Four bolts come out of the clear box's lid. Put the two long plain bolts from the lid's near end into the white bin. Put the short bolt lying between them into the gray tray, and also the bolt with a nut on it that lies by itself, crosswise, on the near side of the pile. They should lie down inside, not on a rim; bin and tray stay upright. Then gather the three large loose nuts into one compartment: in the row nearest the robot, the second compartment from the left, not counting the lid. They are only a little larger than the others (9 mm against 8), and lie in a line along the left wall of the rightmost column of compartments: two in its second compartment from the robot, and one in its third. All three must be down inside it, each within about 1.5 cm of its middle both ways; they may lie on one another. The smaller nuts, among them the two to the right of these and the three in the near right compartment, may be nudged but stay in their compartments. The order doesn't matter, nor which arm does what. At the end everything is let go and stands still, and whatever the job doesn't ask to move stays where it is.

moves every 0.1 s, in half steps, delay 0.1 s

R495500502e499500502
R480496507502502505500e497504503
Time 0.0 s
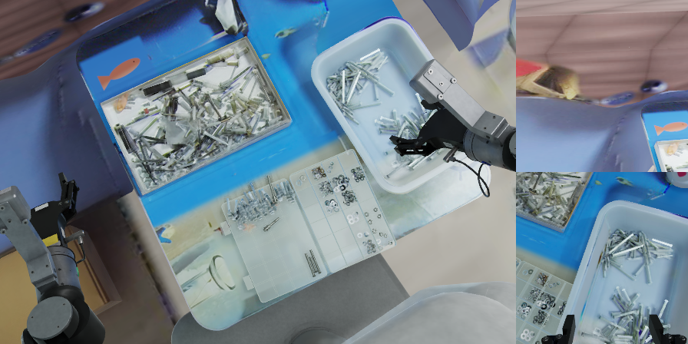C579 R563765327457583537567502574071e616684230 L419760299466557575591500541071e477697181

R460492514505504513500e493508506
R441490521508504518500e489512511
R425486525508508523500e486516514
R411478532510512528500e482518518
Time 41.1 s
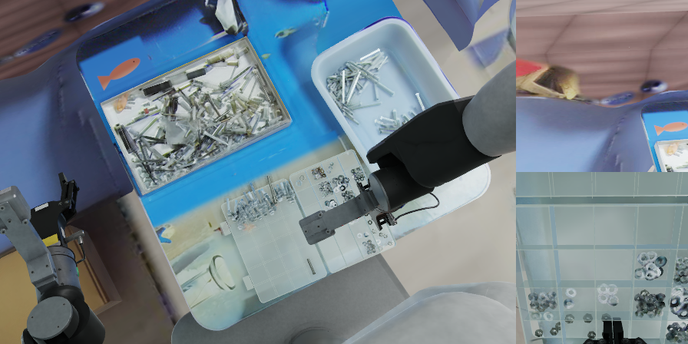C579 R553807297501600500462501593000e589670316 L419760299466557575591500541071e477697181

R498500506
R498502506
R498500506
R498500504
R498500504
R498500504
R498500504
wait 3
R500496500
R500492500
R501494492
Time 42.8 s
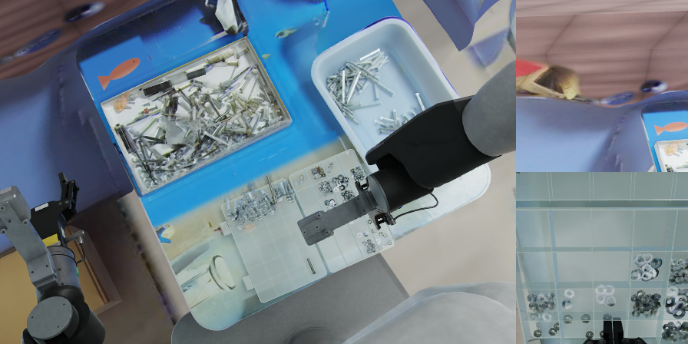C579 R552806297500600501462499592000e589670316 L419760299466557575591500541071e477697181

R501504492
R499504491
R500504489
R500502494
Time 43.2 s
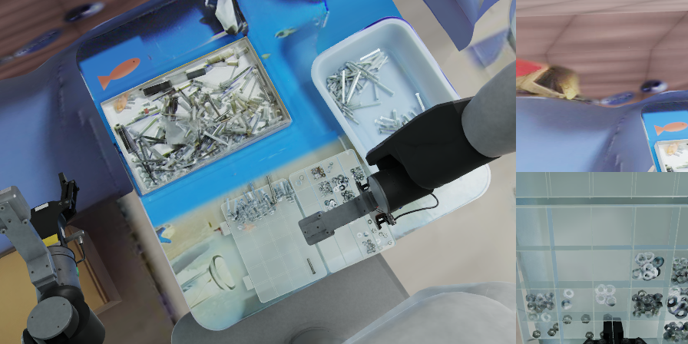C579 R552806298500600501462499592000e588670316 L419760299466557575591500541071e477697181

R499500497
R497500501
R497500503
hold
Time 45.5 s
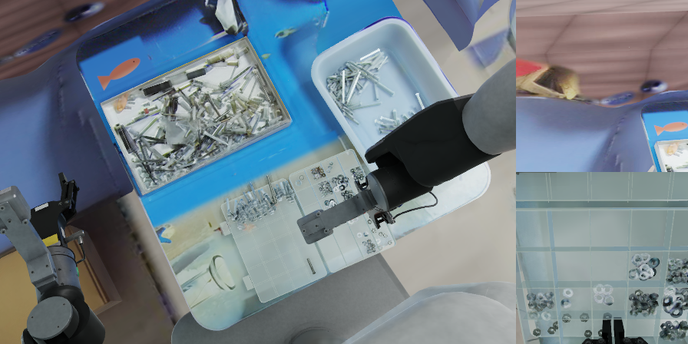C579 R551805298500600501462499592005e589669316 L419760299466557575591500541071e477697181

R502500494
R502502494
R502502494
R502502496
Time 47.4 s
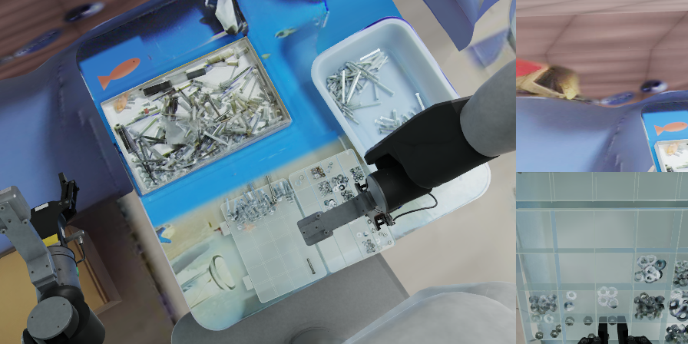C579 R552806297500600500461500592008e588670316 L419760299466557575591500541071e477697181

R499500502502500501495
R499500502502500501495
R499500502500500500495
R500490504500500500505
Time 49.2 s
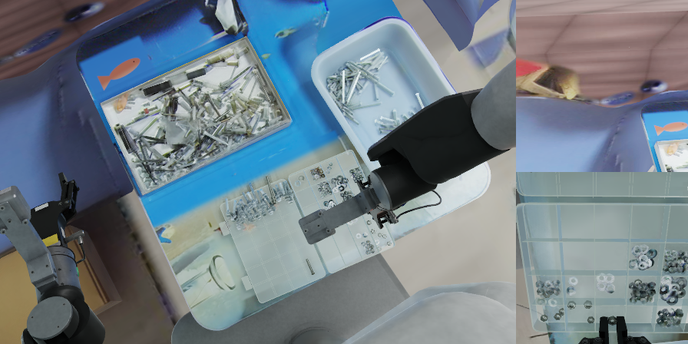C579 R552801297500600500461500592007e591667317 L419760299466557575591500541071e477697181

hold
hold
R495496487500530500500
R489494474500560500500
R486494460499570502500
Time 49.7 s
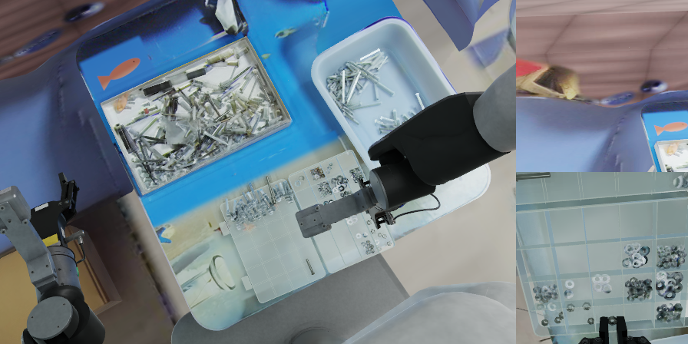C579 R551800297500600501476499597007e593668316 L419760299466557575591500541071e477697181

R488494456497572501500
R488498456497572501500
R485500459499572502500
R485502457497572501500
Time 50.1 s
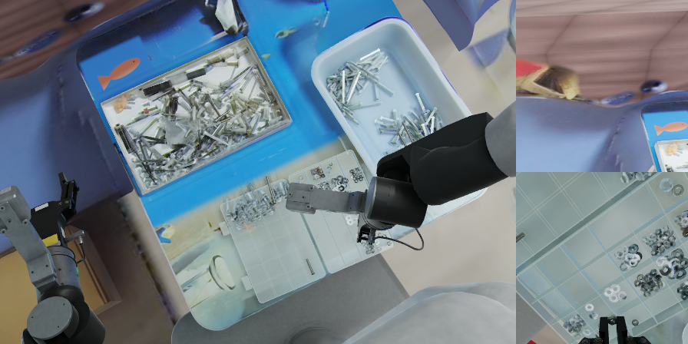C579 R548799290500600501529499596007e601675308 L419760299466557575591500541071e477697181

R486504455497572501500
R484508456500572500500
R482510456498572499500
R483512458497568501500
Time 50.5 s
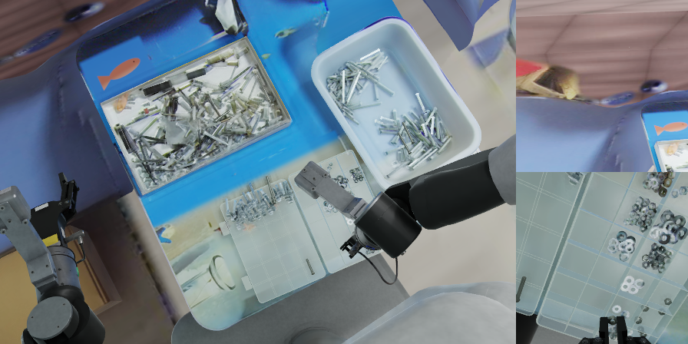C579 R546800283501600501574499567007e604681300 L419760299466557575591500541071e477697181

R485512463499564502500
R494508474498536499500
R495502485498508499500
hold
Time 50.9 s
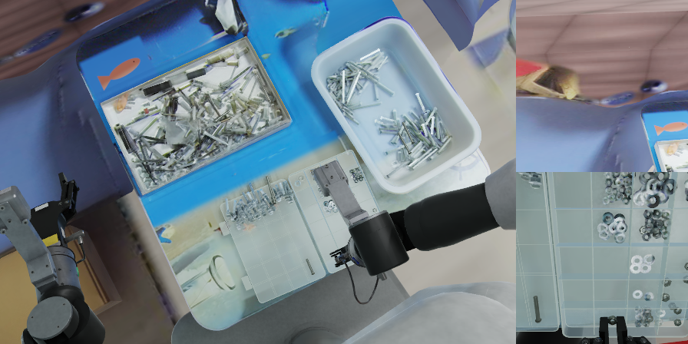C579 R544802278500600500593500538007e604686294 L419760299466557575591500541071e477697181

hold
hold
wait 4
R500506500
R500512500
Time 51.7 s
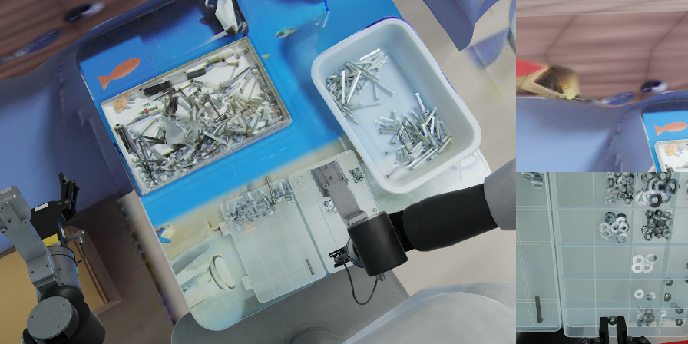C579 R543802277501600500593500538007e604686293 L419760299466557575591500541071e477697181

R501518498
R501518498
R503514497
R503508497
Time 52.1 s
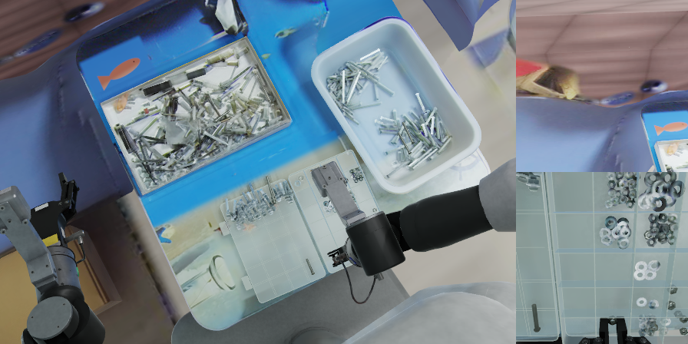C579 R543805278500600500593500538007e603687293 L419760299466557575591500541071e477697181

R502504496500502500514
R502502496499502502505
R502502496
hold
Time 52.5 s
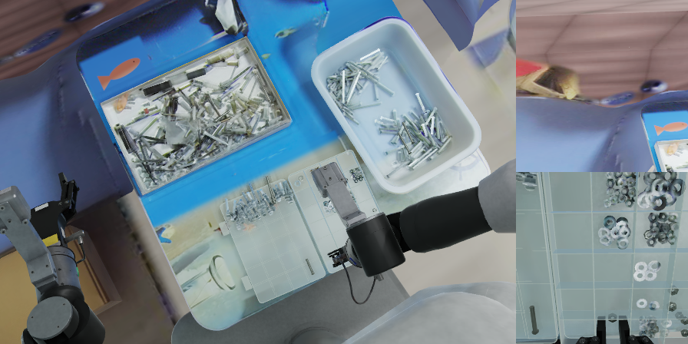C579 R543806278500600500593500537011e603687293 L419760299466557575591500541071e477697181

hold
hold
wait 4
R500484500
R500466500
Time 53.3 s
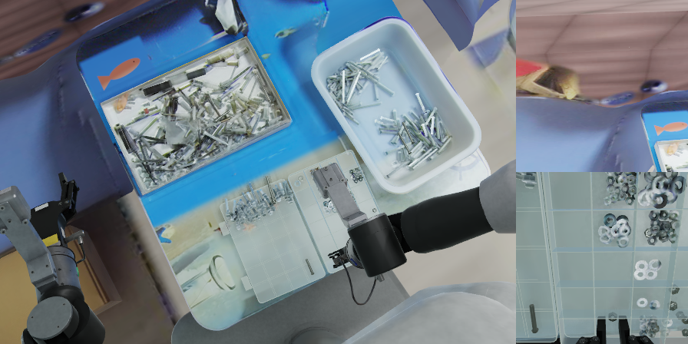C579 R543805277500600500593500537011e603687293 L419760299466557575591500541071e477697181

R510466513500500500495
R521474528500500500495
R539488547501500498495
R548498557
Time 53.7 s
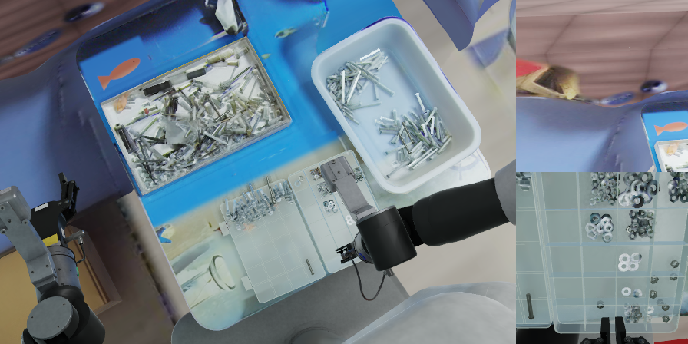C579 R547800280500600499593500537003e608683295 L419760299466557575591500541071e477697181

R545502553
R536500543
R517498522
R504500510
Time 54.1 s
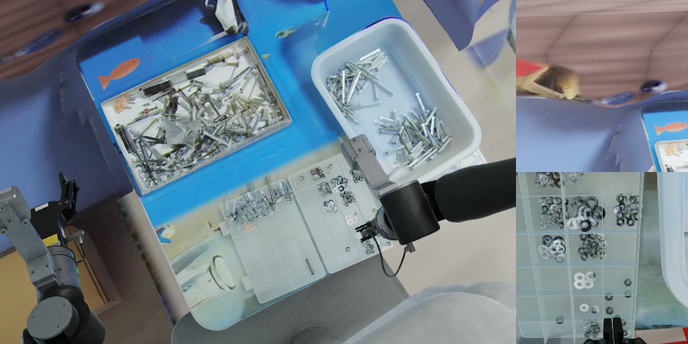C579 R554800288500600499593500537000e612679298 L419760299466557575591500541071e477697181

R497500503
R497498503
R495498502
R495498502
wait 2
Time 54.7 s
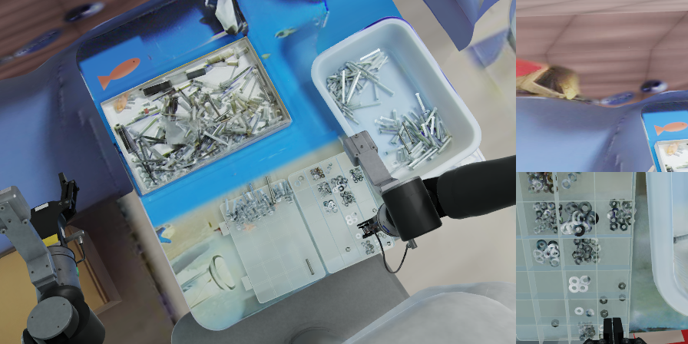C579 R555800289501600500593500537000e612678298 L419760299466557575591500541071e477697181

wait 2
R498514499
R496526498
R499528497
R500524494
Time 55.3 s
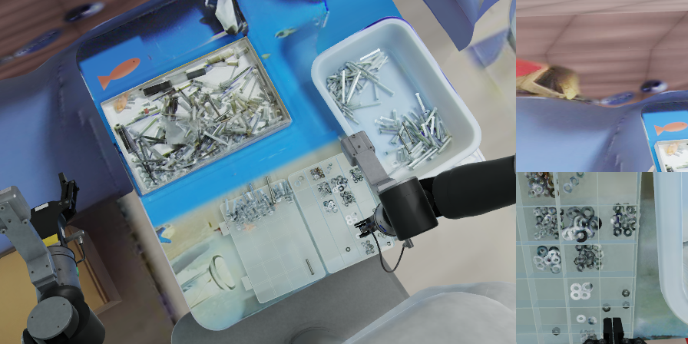C579 R554803290500600500593500537000e611680298 L419760299466557575591500541071e477697181

R503518493
R501512492
R500508494
R502504494
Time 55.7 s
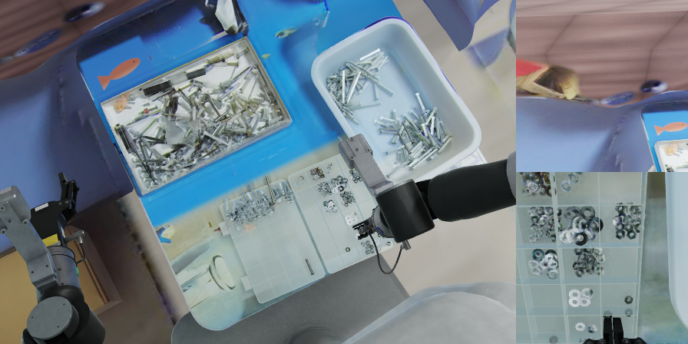C579 R554806289501600500593500537000e609681297 L419760299466557575591500541071e477697181

R507502499
R513502501
R517502505
R521502507
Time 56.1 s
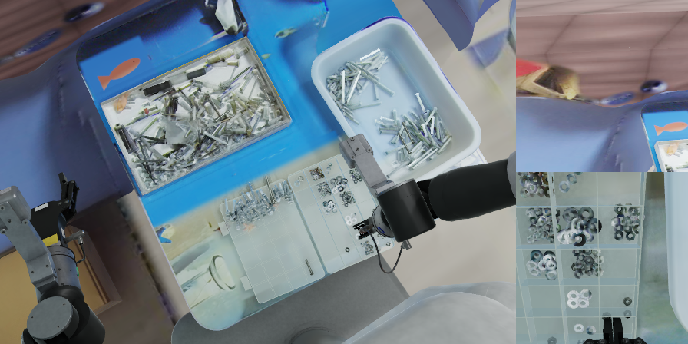C579 R555806290500600500593500537000e609681297 L419760299466557575591500541071e477697181

R517502505
R513502501
R507494499
R505486498
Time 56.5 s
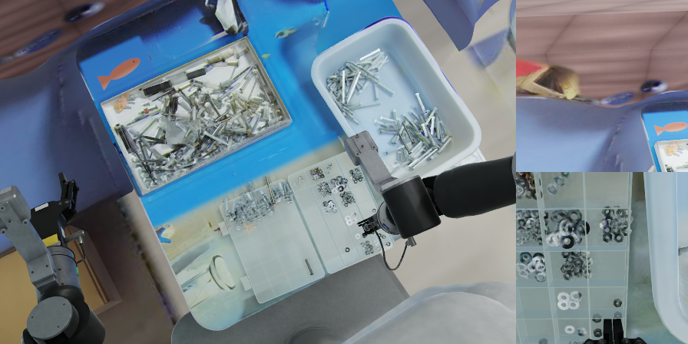C579 R556806291500600500593500537000e610680297 L419760299466557575591500541071e477697181

R498472495
R488462493
R488474497
R497492503
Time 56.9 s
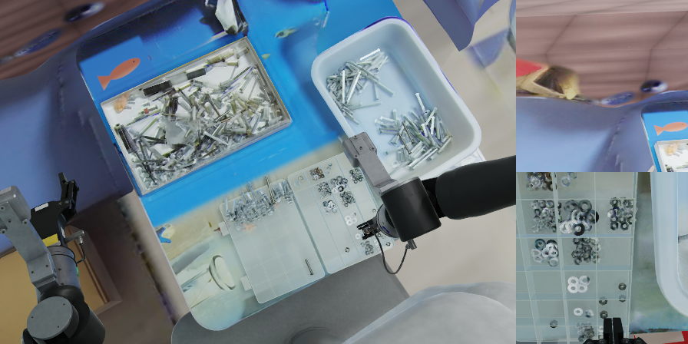C579 R555801289500600499593500538000e612678298 L419760299466557575591500541071e477697181

R507500505
R505500504
R505500504
R503500503
hold
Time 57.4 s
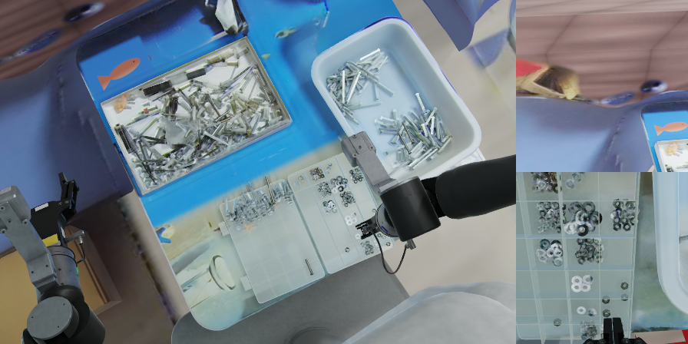C579 R555800289500600499593500537000e612678298 L419760299466557575591500541071e477697181

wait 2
R500514500
R498528499
R496528494
R495524491
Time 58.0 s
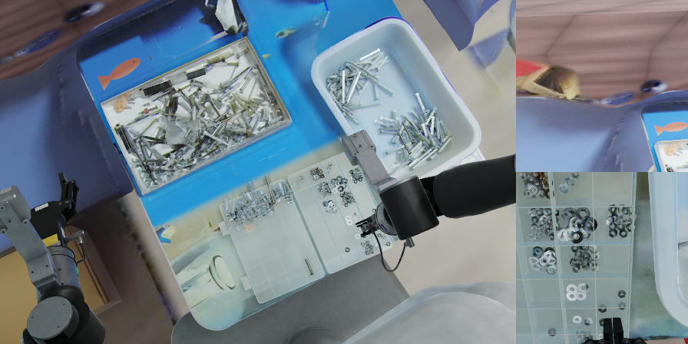C579 R555803290501600500593499537000e611679298 L419760299466557575591500541071e477697181

R498518490
R498514488
R498508490
R497506492
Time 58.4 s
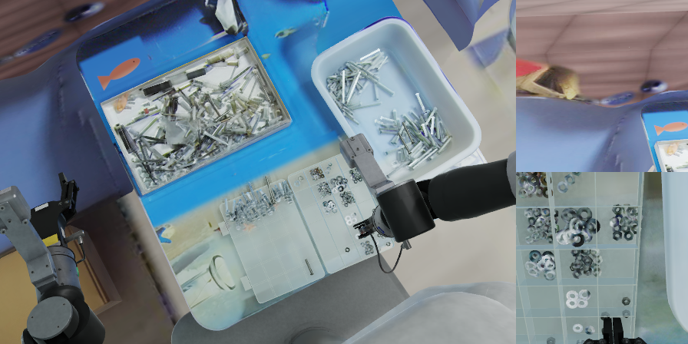C579 R554806289501600500593499537000e609681297 L419760299466557575591500541071e477697181

R503504497
R509502499
R514502502
R519502506
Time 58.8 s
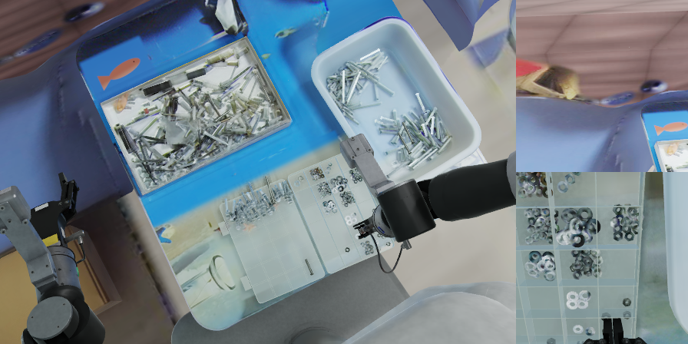C579 R555806290500600500593500537000e609681297 L419760299466557575591500541071e477697181

R514502502
R512502498
R506492496
R502484494
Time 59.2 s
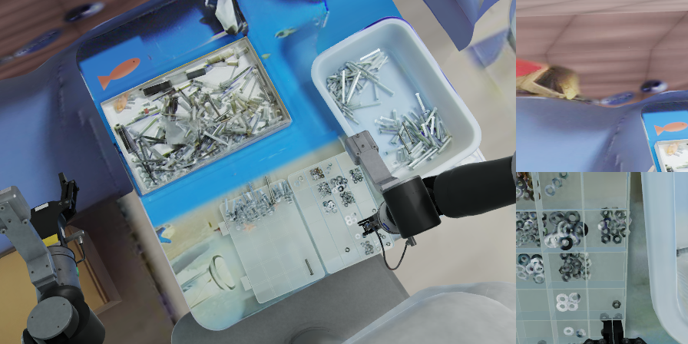C579 R556806291500600500593500537000e610680297 L419760299466557575591500541071e477697181

R493472491
R485462489
R484474496
R494492500
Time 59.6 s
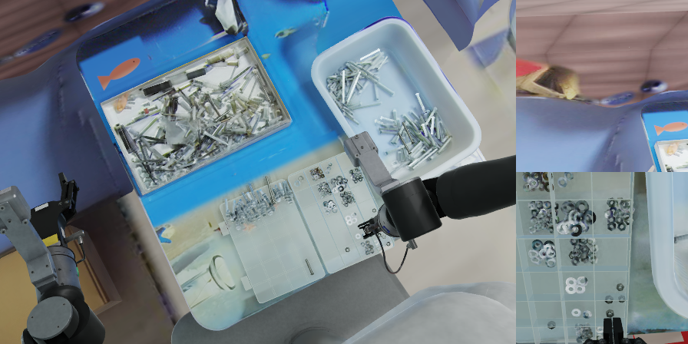C579 R555801289501600500593500537000e612678298 L419760299466557575591500541071e477697181

hold
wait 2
R502508501
R504516502
R503520499
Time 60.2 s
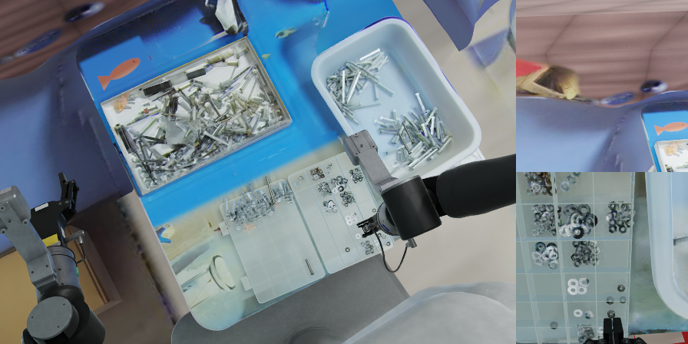C579 R555801290500600500593500537000e612678298 L419760299466557575591500541071e477697181

R499520493
R499516491499500502511
R499512493499500502511
R500508494498500499509
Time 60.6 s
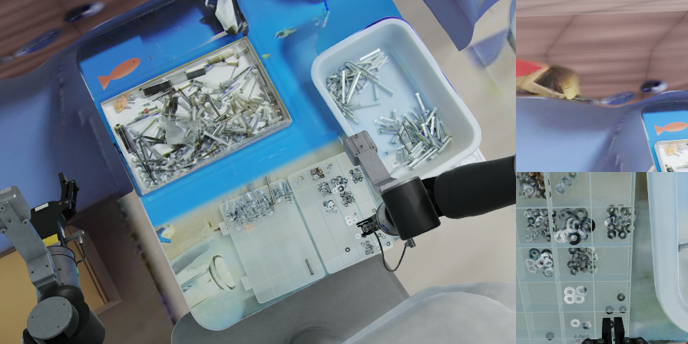C579 R555804290500600500593500537002e611679298 L419760299466557575591500541071e477697181

R499504493
R498504495
R500504496
R500506496
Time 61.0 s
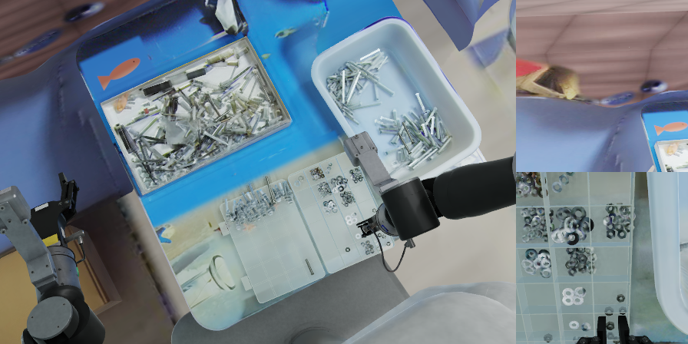C579 R556805290500600500593500536011e610680297 L419760299466557575591500541071e477697181

R498508495
R498508495
R500504496
R500502496500498500495
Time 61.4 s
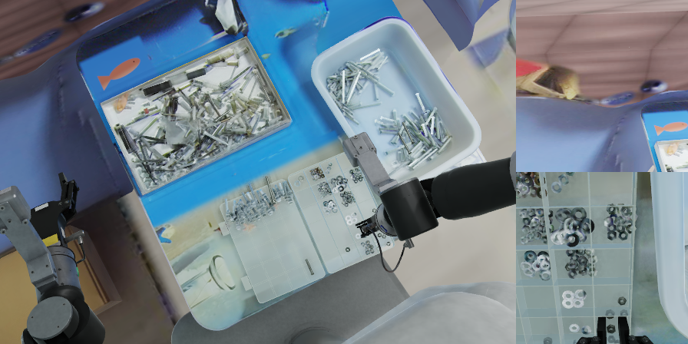C579 R555806290500600500593500536011e610680297 L419760299466557575591500541071e477697181

R500502496500498500495
R500502496500500500495
R500502496500500500495
R499502497500500500495
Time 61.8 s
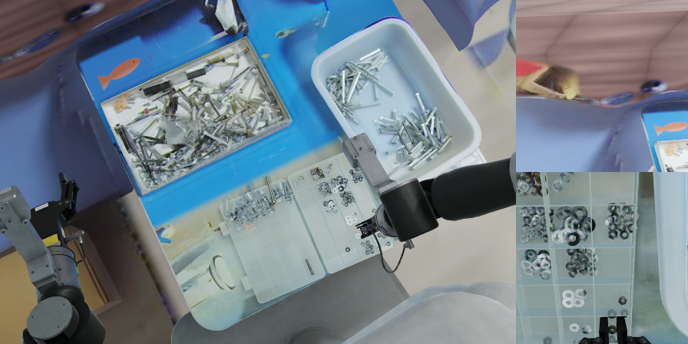C579 R555806290500600500593500537007e610681297 L419760299466557575591500541071e477697181

R501500498500500500495
R500490500500500500505
R502482501
R503472503
R502468505
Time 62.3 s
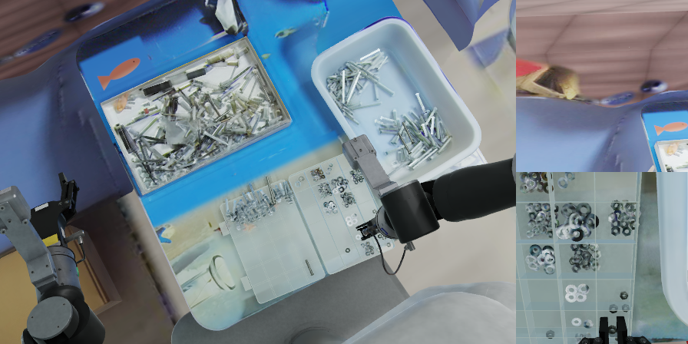C579 R555805289500600500593500537007e610680297 L419760299466557575591500541071e477697181

R500480506
R499492508
R501496507
R501498507
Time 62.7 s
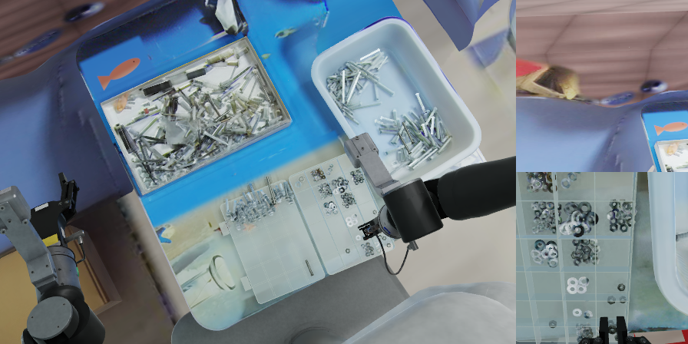C579 R556801288500600499593500537007e612678298 L419760299466557575591500541071e477697181

R501498507
R500498506
R500498506
hold
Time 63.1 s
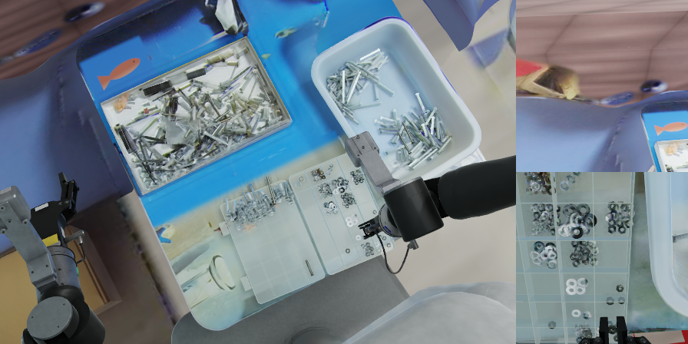C579 R556801289500600500593500537007e612678298 L419760299466557575591500541071e477697181

hold
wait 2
R485502483
R471504466
R451504441
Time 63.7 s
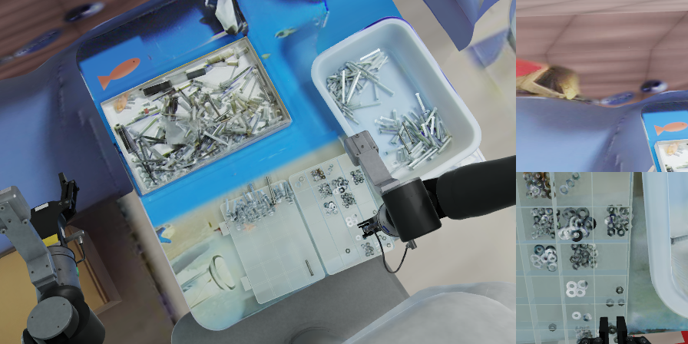C579 R554801289501600501593499536007e611679298 L419760299466557575591500541071e477697181

R447506428
R453506437
R462506450497500501500
R483504473
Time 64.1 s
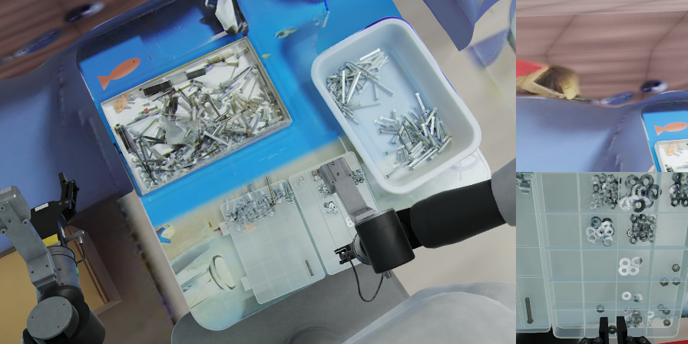C579 R545801278500600500593500536007e606684295 L419760299466557575591500541071e477697181

R495502485
R502502494
R502502494
R502502494
R502500496
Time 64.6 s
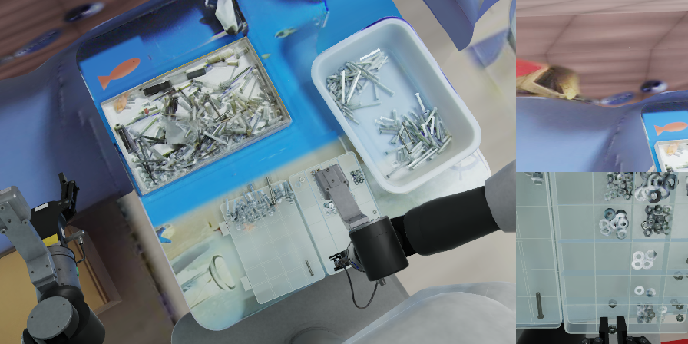C579 R544802276500600500593500536007e604686294 L419760299466557575591500541071e477697181

hold
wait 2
R500508496
R502516494
R502516496
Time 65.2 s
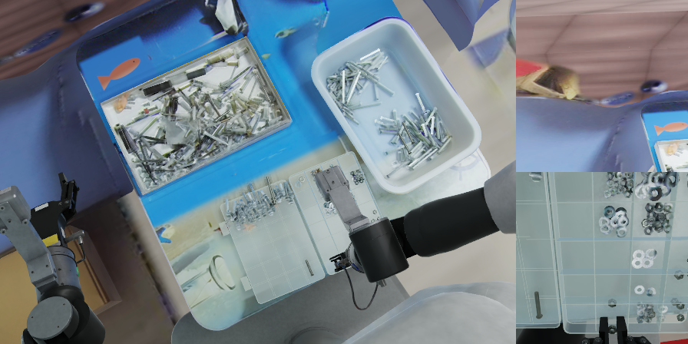C579 R544803275500600500593500536007e604686293 L419760299466557575591500541071e477697181

R500512500
R498508499
R500506500
R500504500500500500514
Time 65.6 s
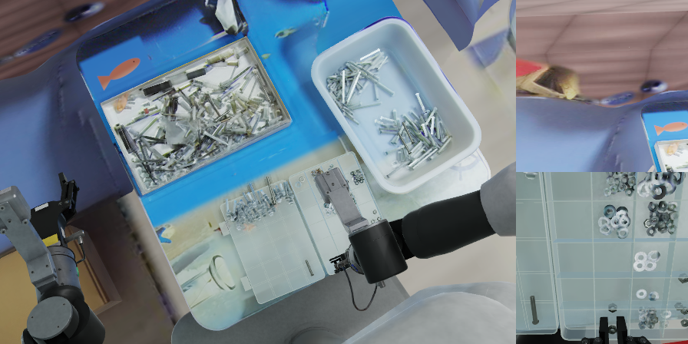C579 R544805275500600500593500536007e603687293 L419760299466557575591500541071e477697181

R500502500500500500505
hold
hold
hold
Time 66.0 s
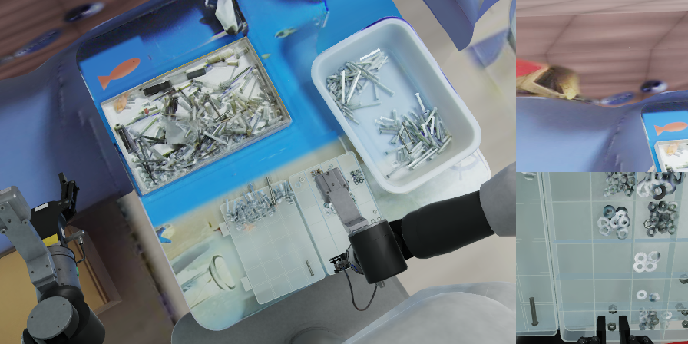C579 R544805275500600500593500536012e603687293 L419760299466557575591500541071e477697181

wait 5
R500486500
R500472500
R511470515500500500495
R522476535502500501495
R537488561502502501495
